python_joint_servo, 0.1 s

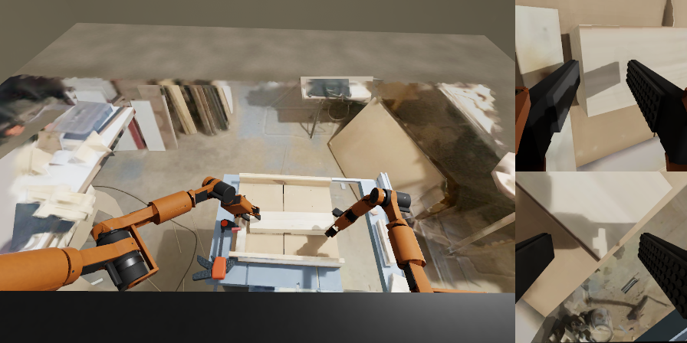R joints 122 -83 -88 -50 13 75 -50, 489 -310 56, 14 13 -98, 68 -73 0, 70. L joints -119 -104 143 -35 -34 44 -32, 531 15 67, 12 -40 -91, -9 -91 40, 42. Torso joints 199. Base. Camera 57 0 987, 62 0 -79, 0 -100 0
right.servo_j([2.129, -1.455, -1.533, -0.870, 0.228, 1.312, -0.879])
right.gripper.move(0.070)
left.servo_j([-2.084, -1.809, 2.491, -0.619, -0.591, 0.768, -0.550])
left.gripper.move(0.042)
torso.move(0.199)
base.move(0.000, 0.000, 0.000)

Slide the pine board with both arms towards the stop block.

right.servo_j([2.127, -1.455, -1.533, -0.889, 0.228, 1.328, -0.879])
left.servo_j([-2.080, -1.800, 2.496, -0.657, -0.586, 0.792, -0.573])
left.gripper.move(0.043)
